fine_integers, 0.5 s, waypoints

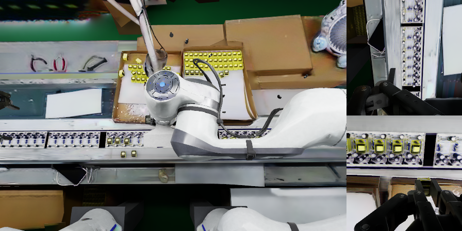R 368 -21 69, 1 2 -100, -3 100 2, 17. L 338 433 201, 0 0 -100, 100 0 0, 88. Camera 191 -54 762, 29 1 -96, 0 -100 -1
36787,-2056,6896,-485,31291,363,1702,33790,43262,20076,-22142,-22241,24,8825

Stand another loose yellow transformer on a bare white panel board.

32171,9623,4587,-238,31417,38,17,33797,43255,20083,-22151,-22229,22,8840
